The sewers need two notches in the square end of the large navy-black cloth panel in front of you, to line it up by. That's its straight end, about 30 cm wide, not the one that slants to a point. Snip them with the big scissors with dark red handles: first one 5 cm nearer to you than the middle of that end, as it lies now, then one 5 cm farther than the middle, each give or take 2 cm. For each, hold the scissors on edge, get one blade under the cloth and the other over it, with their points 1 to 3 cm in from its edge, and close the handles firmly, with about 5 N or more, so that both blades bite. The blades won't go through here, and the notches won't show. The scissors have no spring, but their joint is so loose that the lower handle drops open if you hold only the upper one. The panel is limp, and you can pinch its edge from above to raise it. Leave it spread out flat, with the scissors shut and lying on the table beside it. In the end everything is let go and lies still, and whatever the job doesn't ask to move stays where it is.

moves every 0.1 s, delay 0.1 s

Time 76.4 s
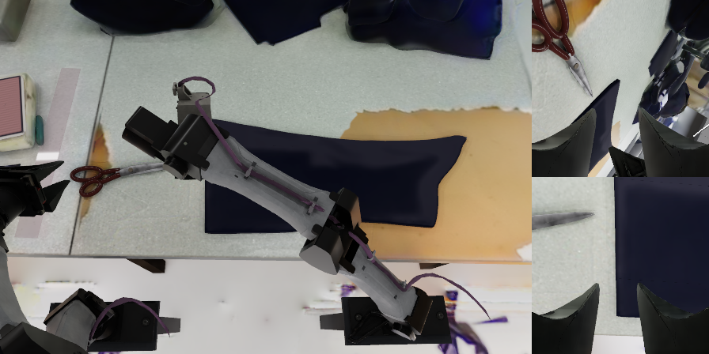C569 R473683326498586552600500504036 L405677320511559580497420560040

hold
hold
hold
hold
hold
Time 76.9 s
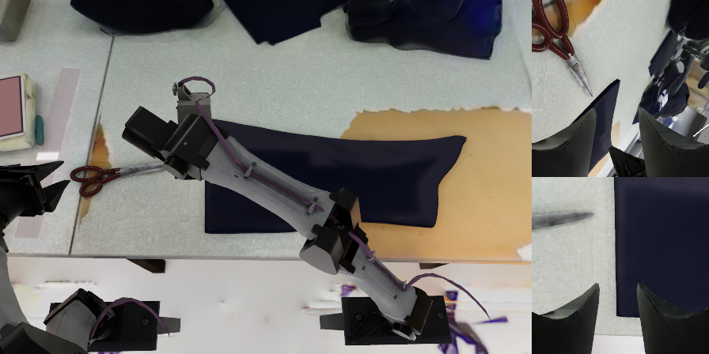C569 R473683326498586552600500504036 L405677320511559580497420560040

done
